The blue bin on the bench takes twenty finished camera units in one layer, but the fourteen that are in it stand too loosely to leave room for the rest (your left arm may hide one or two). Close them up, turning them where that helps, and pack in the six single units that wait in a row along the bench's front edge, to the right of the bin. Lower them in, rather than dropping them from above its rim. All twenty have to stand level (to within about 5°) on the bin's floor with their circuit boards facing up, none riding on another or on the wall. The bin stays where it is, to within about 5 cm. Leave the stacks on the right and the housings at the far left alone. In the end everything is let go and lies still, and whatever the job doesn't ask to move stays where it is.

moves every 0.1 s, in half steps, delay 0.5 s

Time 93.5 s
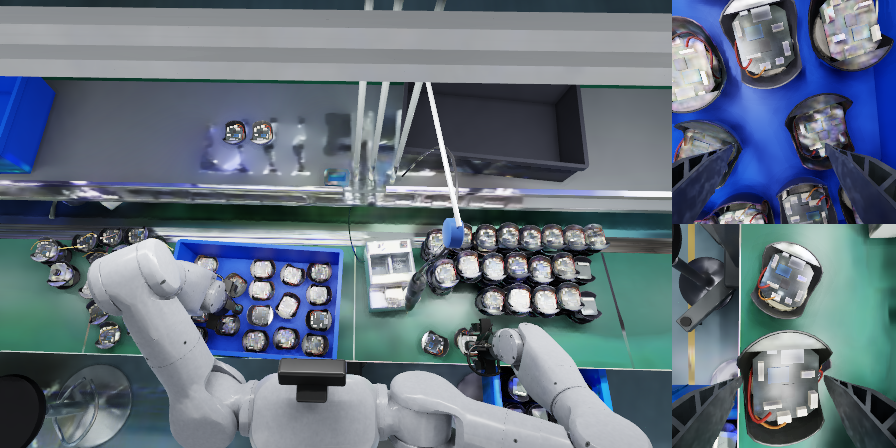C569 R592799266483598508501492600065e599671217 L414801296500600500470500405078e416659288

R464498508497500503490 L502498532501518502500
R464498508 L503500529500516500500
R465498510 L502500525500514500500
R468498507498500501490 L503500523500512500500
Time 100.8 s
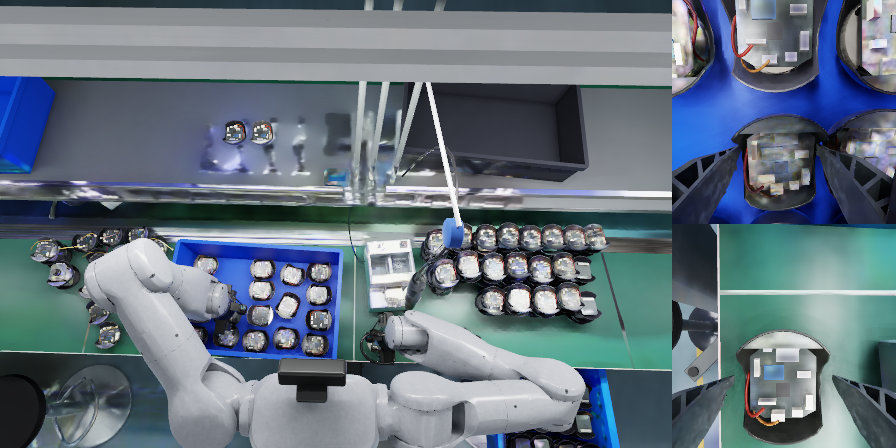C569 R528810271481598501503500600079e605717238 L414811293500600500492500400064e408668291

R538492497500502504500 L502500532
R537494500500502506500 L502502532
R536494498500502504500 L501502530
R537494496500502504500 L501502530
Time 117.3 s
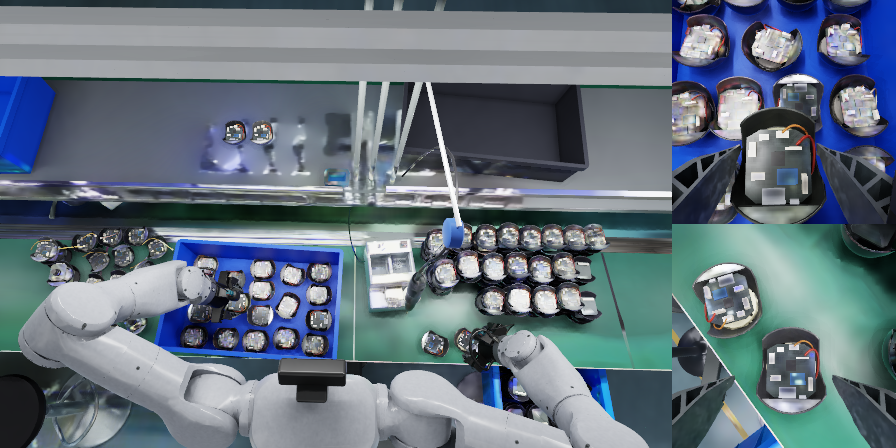C569 R594801267478596517564500577079e600674215 L424795298536593497492500400064e388664269

L485506500
L487506499
L487506499
L486506502
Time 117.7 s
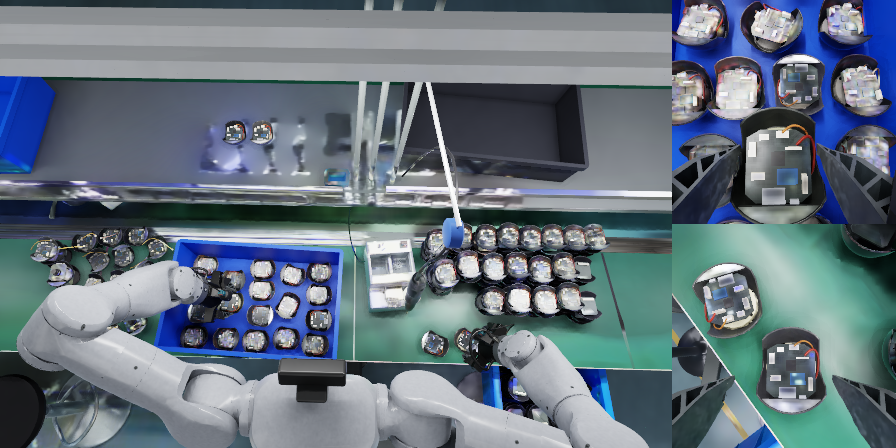C569 R594801267478596517564500577079e600674215 L418797299536593497492500400064e386666268

L489504500
L496502500
hold
hold
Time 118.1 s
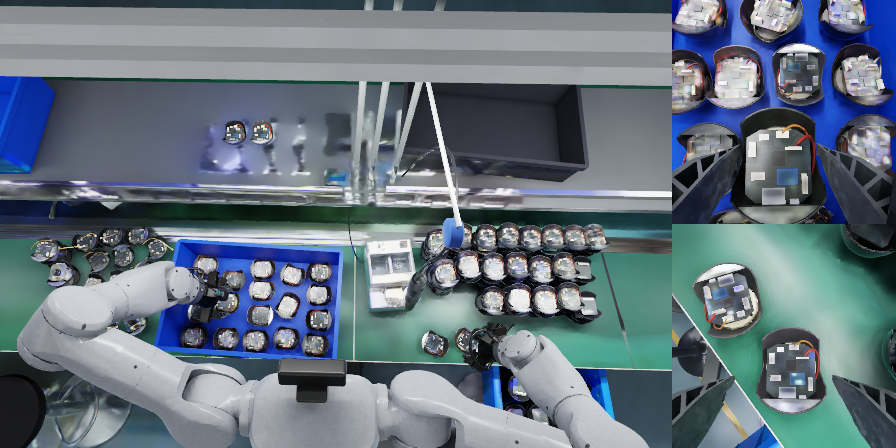C569 R594801267478596517564500577079e600674215 L416798299536593497492500400064e385667268

hold
R500506506 L501512497500502500490
R500514515500502500500 L502524495
R501522513 L503530497
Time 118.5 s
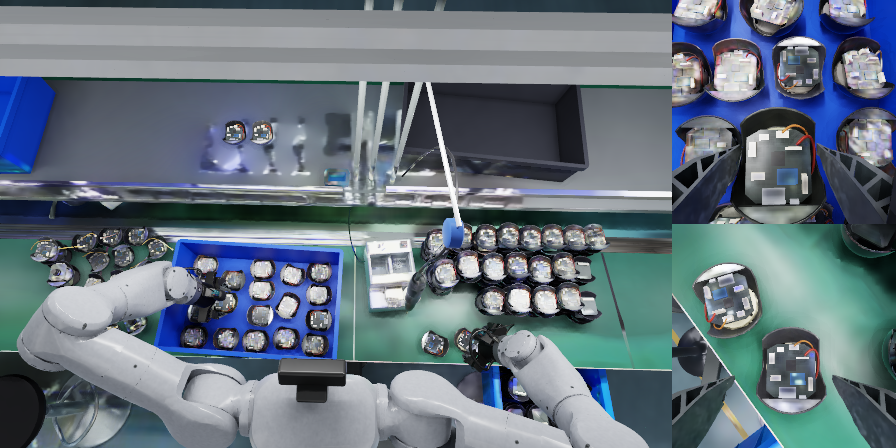C569 R594801267478596517564500577079e600674215 L414799299536593497492500400064e385668269

R499526507 L500530500
R500528500 L501530502
R499528498 L500530500
R500528500 L500532500
R498528501 L500532500
R497522499 L500518506
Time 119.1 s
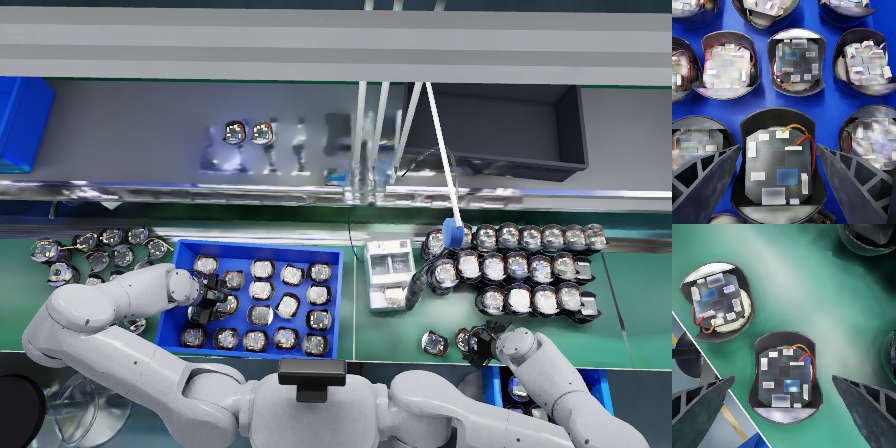C569 R594804269478596518564500577079e601677216 L414803298536593497491500400064e384671270

R497514499 L499506513
R499508498499500498471 L500500526
R502504499499500498471 L500500537
R499500498500500500482 L500500548
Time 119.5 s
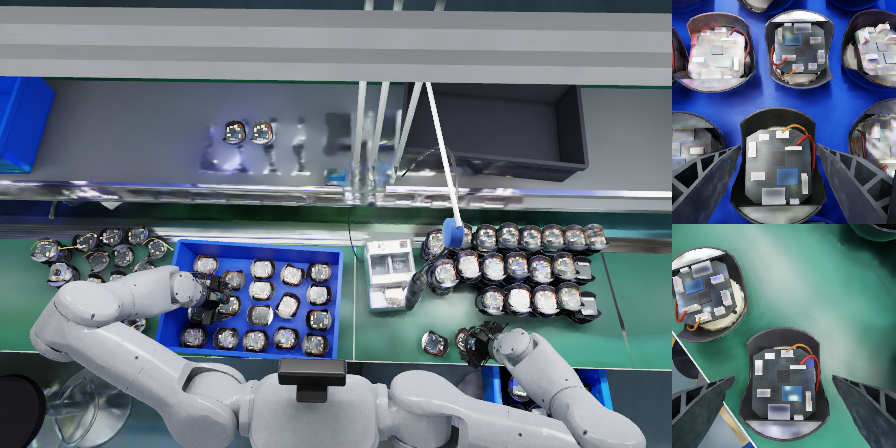C569 R594809270479596518564500577079e603680219 L414809298536593497491500400064e383676273

R497500499500500500486 L498500548507500501490
R498488496500500500486 L501500530
R500478494500500500486 L504500531
R502470495 L504498542
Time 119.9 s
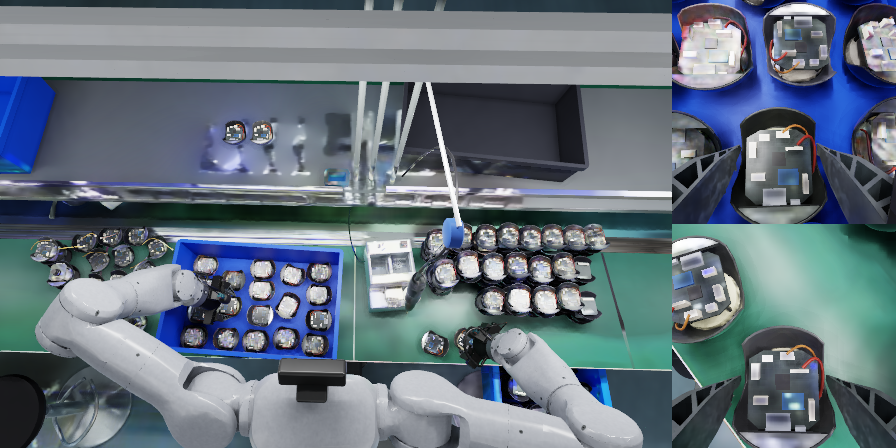C569 R594812270479596518564500577067e604682220 L414811299536593494491497400064e383678274

R501468497 L503498550
R500478500 L501498534
R500478500 L501500508
R499472498
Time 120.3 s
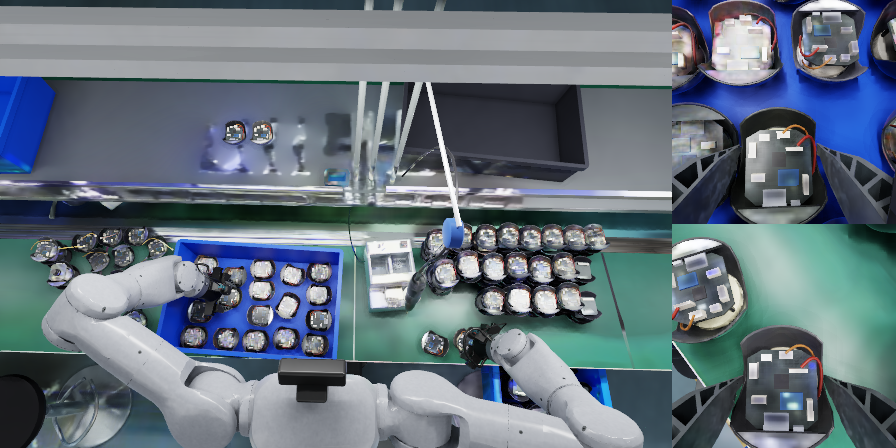C569 R593811269479596517564500577064e603681219 L414811305535593495490498400064e385679277

R502480499
R502480499 L504500500
R497474499 L506500498
R493472499502494499490 L506500498500500500514
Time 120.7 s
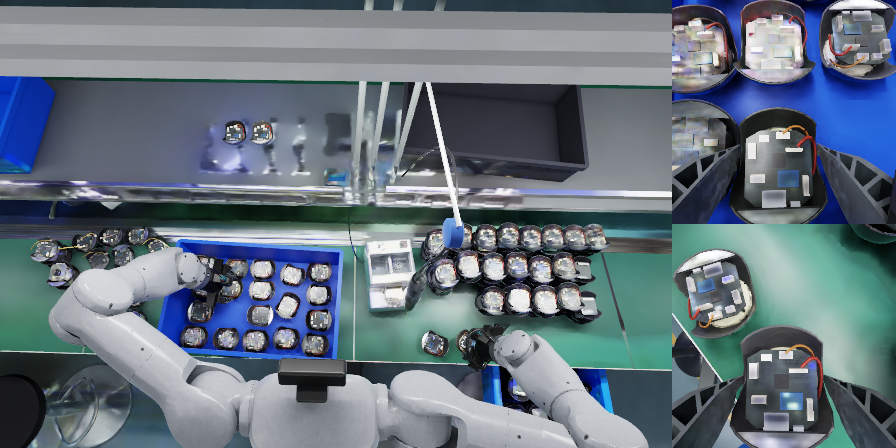C569 R593806268479596517564500577064e602677217 L414811312535593497491500400064e386680279

R487478501502488499490 L502498499500500500506
R479488502500482500490
R474494504500478500490
R469498504501476502490 L501488502
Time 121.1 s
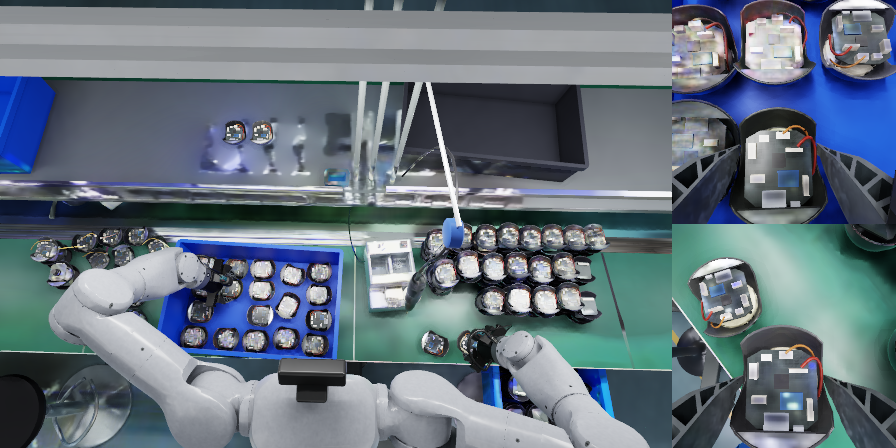C569 R593802267479596517564500577064e600674215 L415811312536593497491500400064e386680279

R467500505501476502490 L501476502
R469500504501476502490 L501470502
R478498505501486502490 L500480500
R480500504500486500490 L502480499
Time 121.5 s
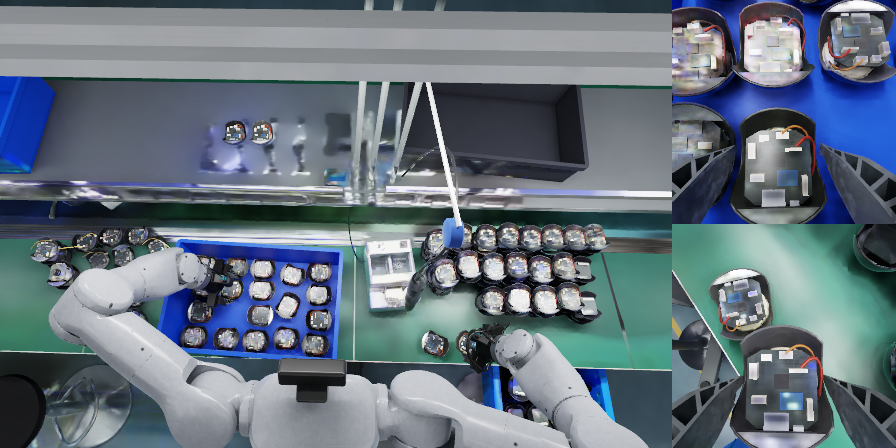C569 R591799267478596515556500583064e599672214 L415811311536593497491500400070e386680279

R475500502500480500490 L506476498498496501500
R467500503501476502490 L508470499499494503500
R477500503501484502490 L504480500
R477500503500488500490 L514490497499490503509
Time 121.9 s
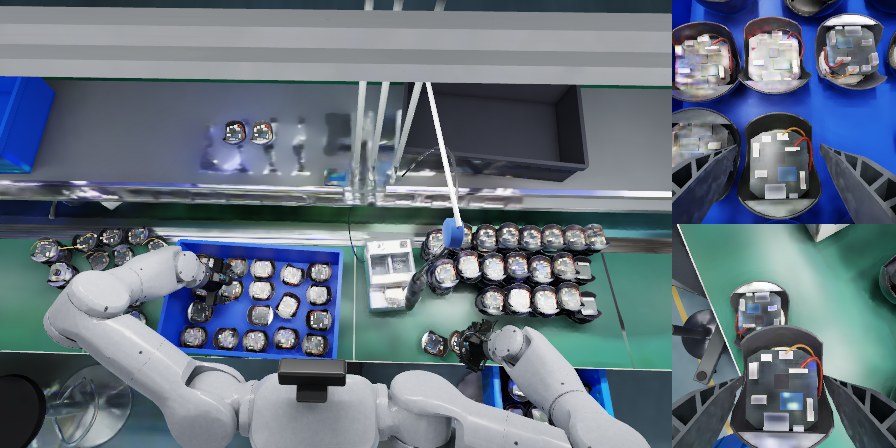C569 R585798268475596512543500590064e600673216 L415807312536593497491500400070e386677277

R475500502500488500490 L520498492498480505509
R469498504499486503490 L528498490496476506505
R479498502498490501490 L521498493497484503500
R477500503500490500490 L522496495499488503500
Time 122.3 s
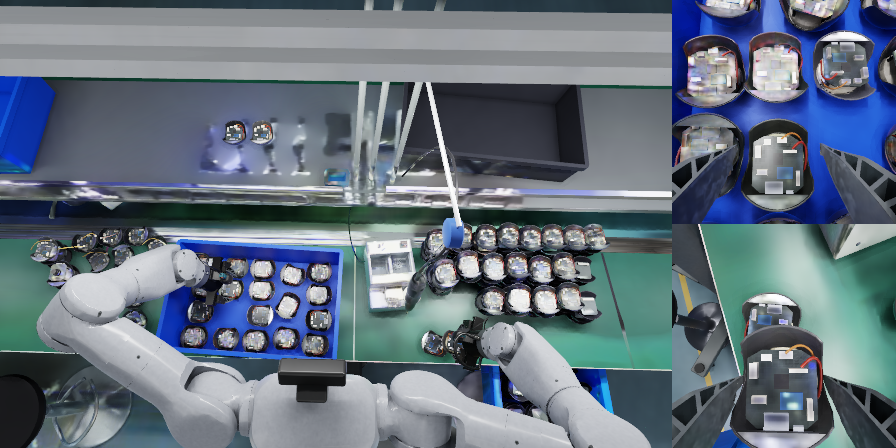C569 R581798268474596509531500595064e600674217 L416802311535594497493500400070e386674275

R473500503500488500490 L522498495497484503500
R467500503501486502490 L527498493497482503500
R468500502501486502490 L526498494498482505500
R470500501500486500490 L527498491498482505500
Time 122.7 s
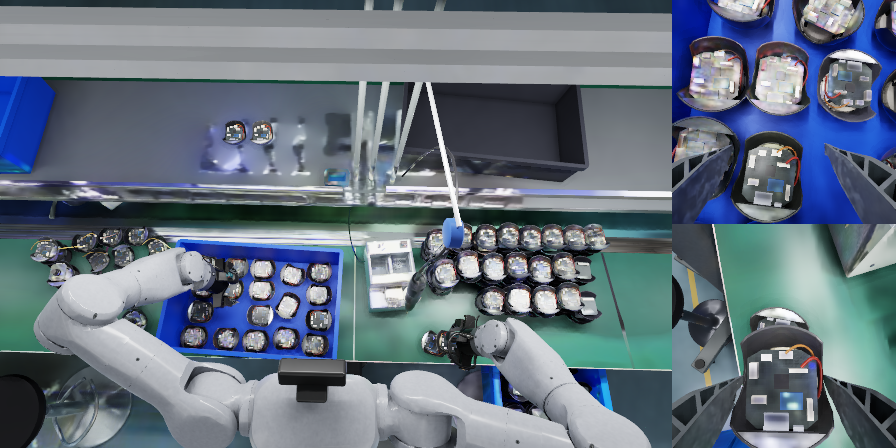C569 R577798269473596506523500597064e601675218 L420802310532595500507497400078e386672275

R473500503500486500490 L530496494498480505500
R471500503501486502490 L532496493498480505500
R477500503500490500490 L526498494497486503500
R487498501 L524500490497486503500
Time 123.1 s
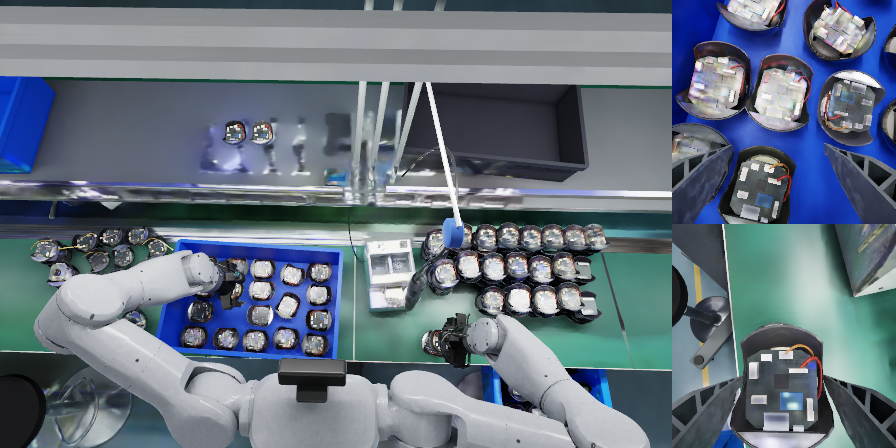C569 R572798269473596504514500599064e602677219 L424802308529596502520496402078e387672275

R494498500 L526500489496480506500
L531500487495478504500
L525500492497486503500
L524500490497486503500
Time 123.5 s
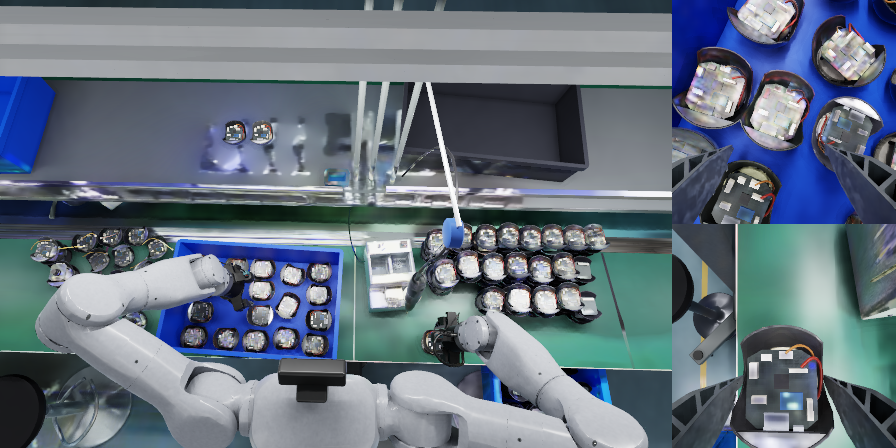C569 R567798269473596502505500600064e603678220 L429801307525597504534495406078e387671275

L527500491497480503500
L531500487495478504500
L524500490497486503500
L524500490497486503500
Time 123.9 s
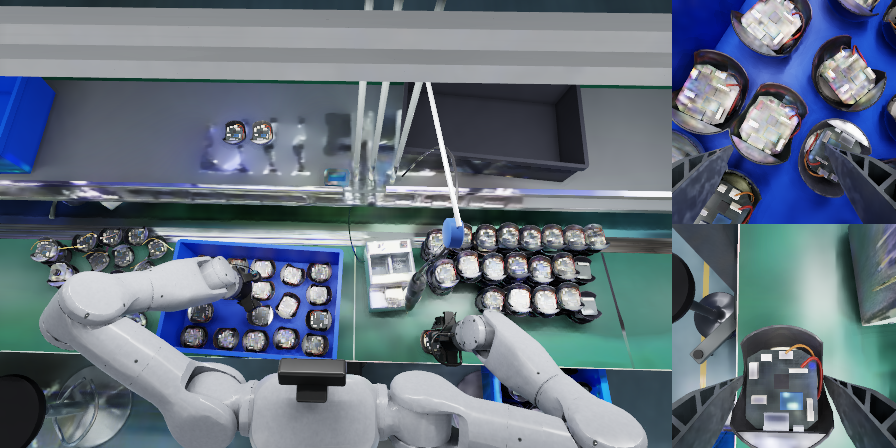C569 R566798270473596501504500600064e603679221 L434801306520598505547494412078e388672276

L526500489496480506500
L531500487496480506500
L524500490497486503500
L524500490497486503500
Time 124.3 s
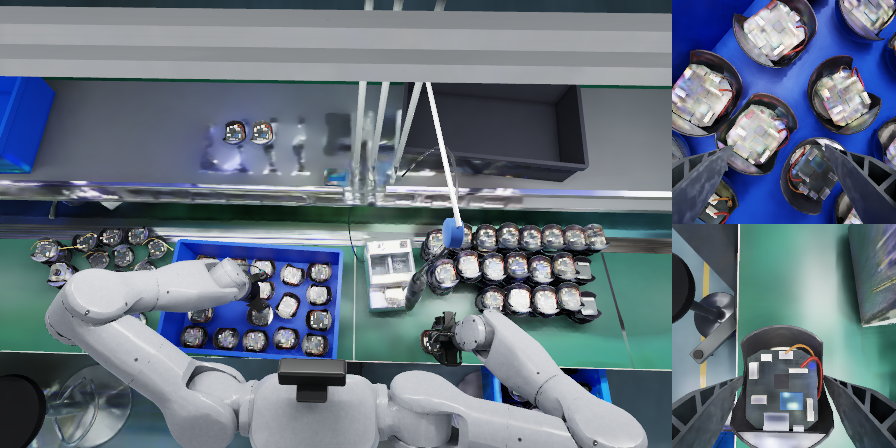C569 R566798270473596501504500600064e603679221 L439801304517598505559494420078e388674278

L525500492496482506500
L528500490496484506500
L525500492497486503500
L523500493497486503500
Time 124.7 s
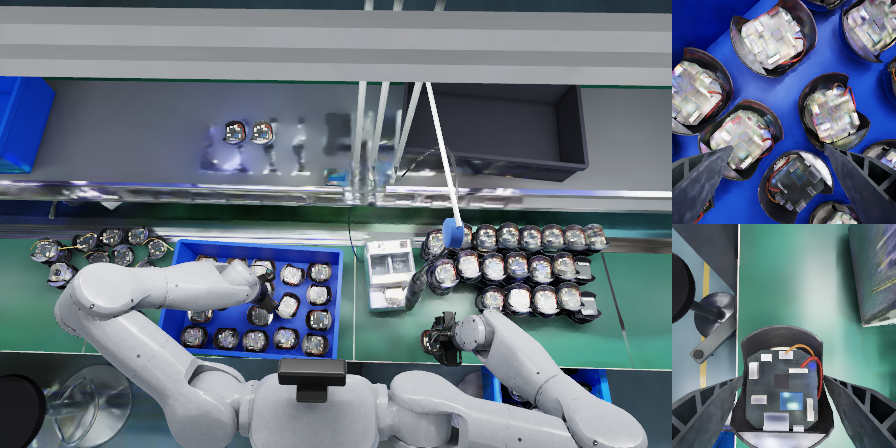C569 R566798270473596501504500600064e603679221 L443801303512599505570495429078e391675282

L521500493497486503500
L519500494499488503500
L516500496499490503500
L515500494499490503500
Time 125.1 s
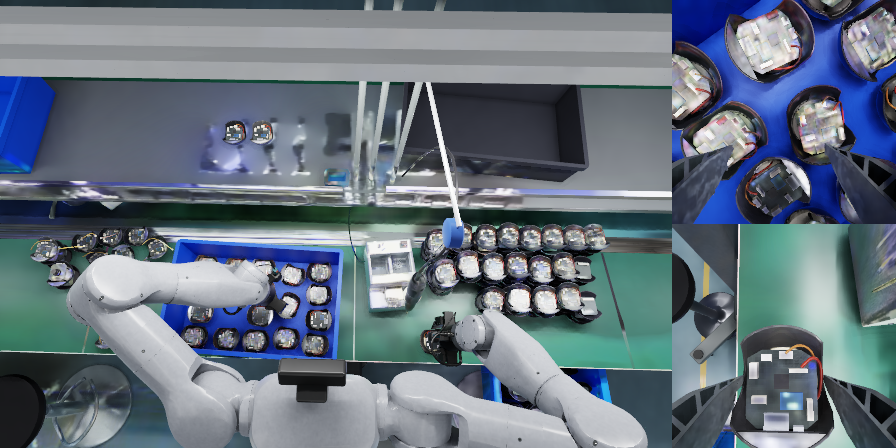C569 R566798270473596501504500600064e603679221 L448801301508600504579496439078e395676286

L516500496499492503500
L511500495499494503500
L510500498499494503500
L510500498498494501500
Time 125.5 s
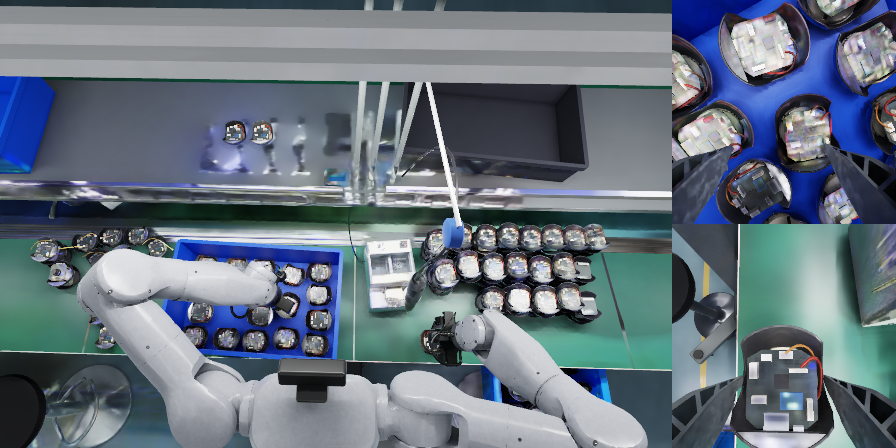C569 R566798270473596501504500600064e603679221 L451801300505600503585497447078e398676289

L511500500500494500500
L508500499501492502500
L510500498499492503500
L511500495499494503500
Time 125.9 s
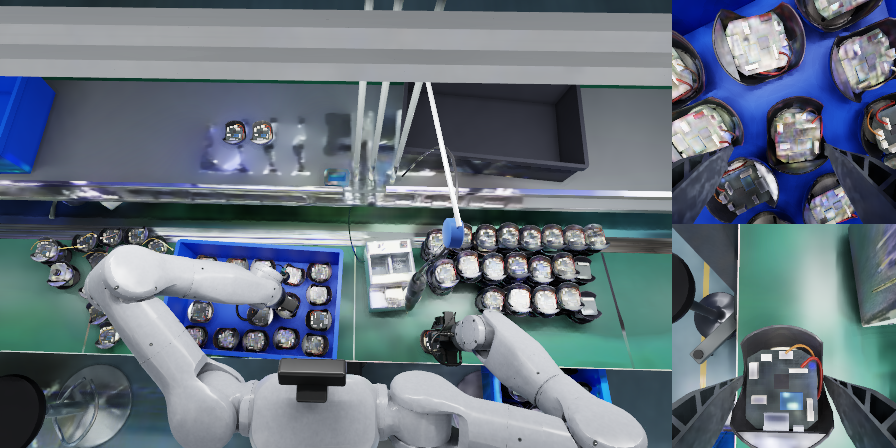C569 R566798270473596501504500600064e603679221 L454801299503600502588498453078e401677291

L510502498499494503500
L510502498498494501500
L509500501500494500500
L509500501501492502500
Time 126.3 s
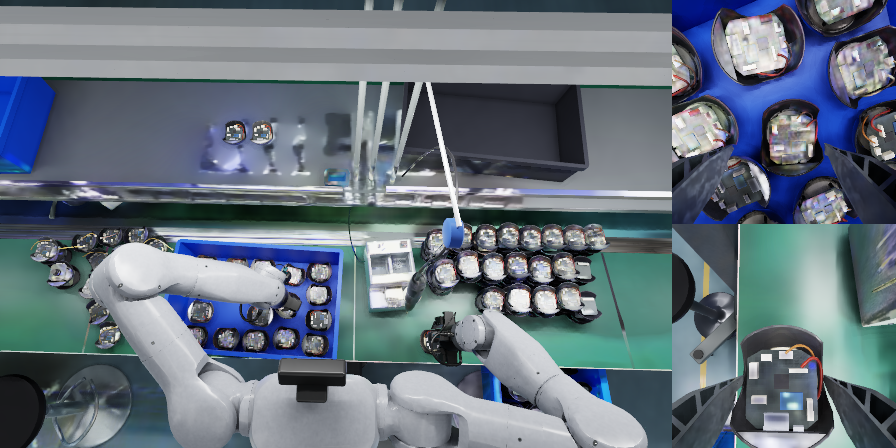C569 R566798270473596501504500600064e603679221 L455800298502600501591499458078e402677292

L510500498499494503500
L506500498
hold
hold
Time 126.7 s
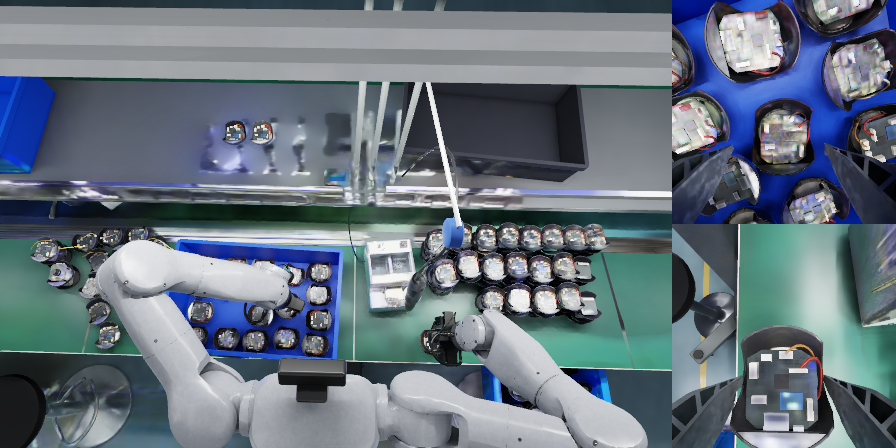C569 R566798270473596501504500600064e603679221 L457801298501600500592499462078e405677293

hold
R489502500 L500510504500508500500
R478504500 L499520509500516500500
R468504502 L497528503500510500500
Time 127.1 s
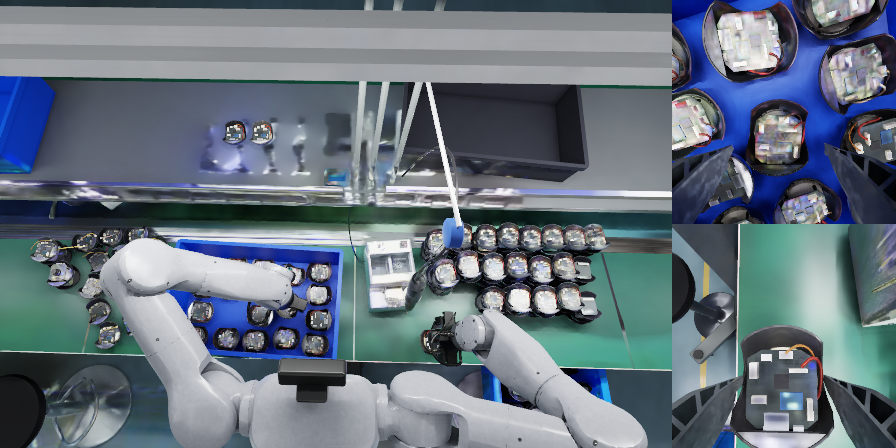C569 R566798270473596501504500600064e603679221 L459800297500600500594500465078e406677294

R467504503 L497530499
R467504503 L498532496
R466506501 L499532498
R466506501 L499532498
R470504501 L499528498e528506515
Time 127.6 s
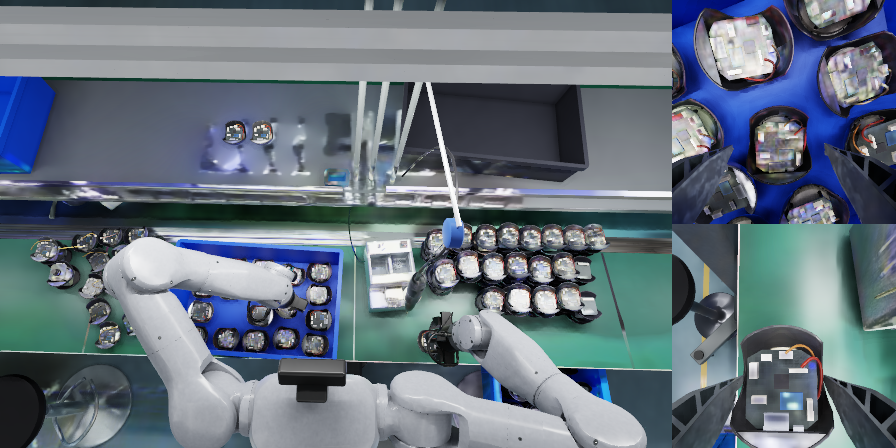C569 R564799269473596501504500600064e603680221 L459803299500600501591500459078e407679295

R471504503 L498516496498500501472e528496510
R471508503 L496506500499502503472
R466508501 L498500505501500502484
R468508500 L500500504502500499488
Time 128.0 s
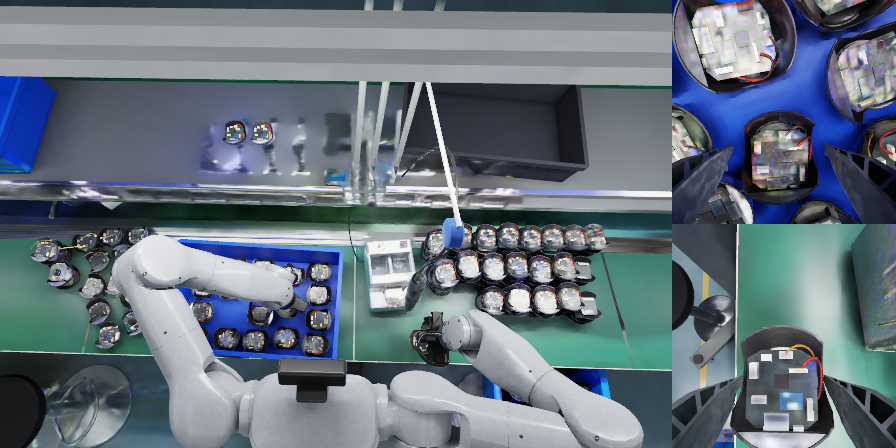C569 R558800270473596501504500600064e604683223 L459809299500600501591500458078e409682298

R470508501 L500500504502546499488
R471510503 L499500503502592499488e551468507
R468512502 L496498502501608502490e561464507
R468512502 L490498502500610504490
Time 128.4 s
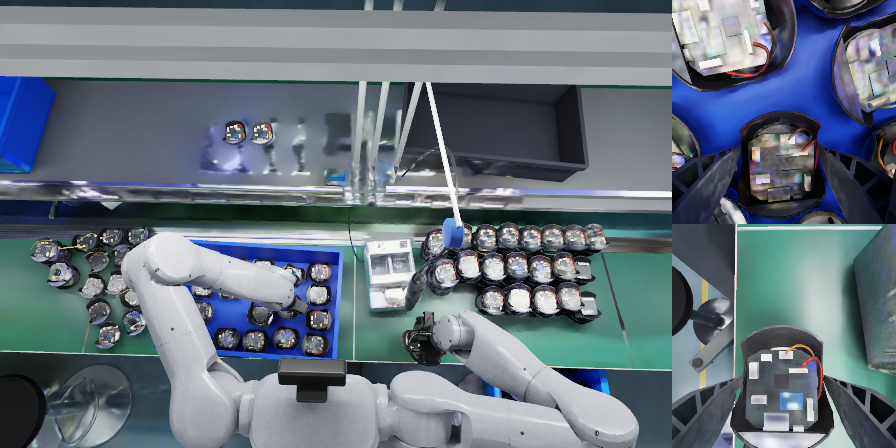C569 R552801270474596501504500600064e606687224 L459811298500600499591500458064e413683299

R468512500 L492500501500608504490
R470512501 L493500503501608502490
R470512500 L495498489501562502490
R472512501 L495496478502514504490
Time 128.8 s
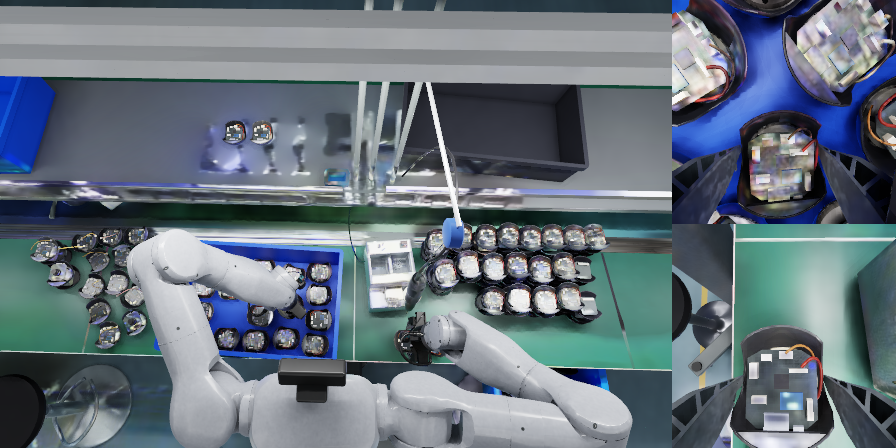C569 R547803270474596501504500600064e607692227 L460812298502600500565499424064e418680300

R471510499 L500496470
R478508500 L504496479
R476508499 L502498478
R474512500 L500500474
